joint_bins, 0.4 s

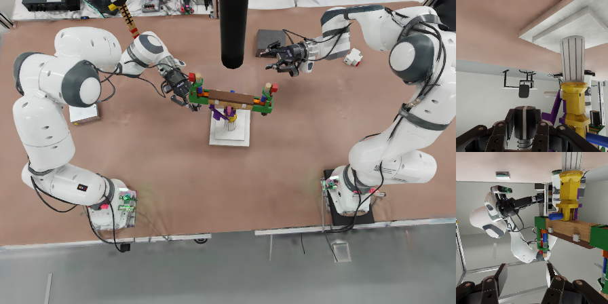R joints -16 30 25 -118 79 87 35, 459 -172 294, -30 94 15, -95 -30 -2, 54. L joints -21 32 -5 -107 -54 86 -36, 325 120 195, -80 -53 -29, 56 -83 -3, 28. Camera -177 11 1164, 29 -1 -96, -6 -100 0

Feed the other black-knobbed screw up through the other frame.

128 128 128 128 128 128 128 165 128 128 128 128 128 128 128 1
